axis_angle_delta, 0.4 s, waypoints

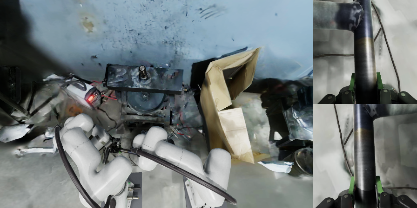R 256 77 99, -5 52 -85, 96 -22 -19, 33. L 312 312 97, -32 -51 -80, -94 24 23, 33. Camera -99 42 1668, 48 -3 -88, -4 -100 1

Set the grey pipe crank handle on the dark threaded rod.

right position: -0.8 -0.6 5.8; rotation: -0.05 1.00 0.03 1.5; gripper: 0.0
left position: -1.1 -0.5 5.7; rotation: -0.38 0.85 0.35 2.4; gripper: 0.0
